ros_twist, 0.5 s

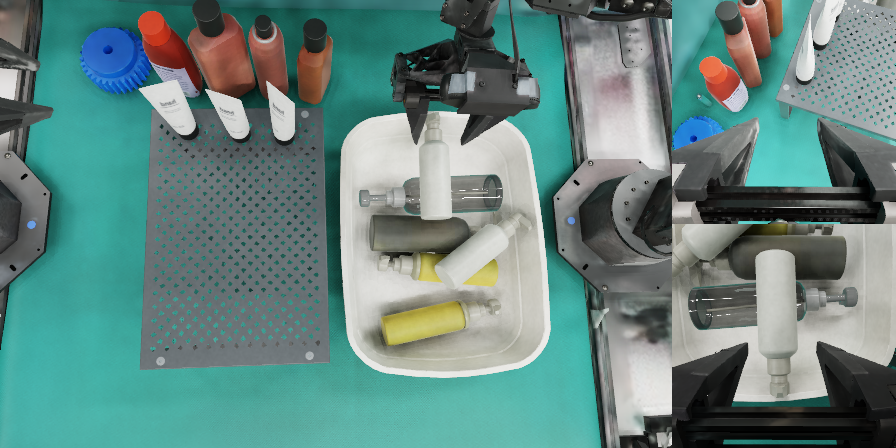R 93 -171 145, -47 3 -88, 3 100 1, 56. L 80 261 278, 26 -68 -68, -93 -36 0, 46. Camera -127 -8 691, 18 -5 -98, 0 -100 5

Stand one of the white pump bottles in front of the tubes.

right_twist: {linear: {x: -0.009, y: -0.010, z: -0.022}, angular: {x: -0.02, y: -0.05, z: 0.05}}
right_gripper: {position: 0.058}
left_twist: {linear: {x: 0.000, y: 0.000, z: 0.000}, angular: {x: 0.00, y: 0.00, z: 0.00}}
left_gripper: {position: 0.047}
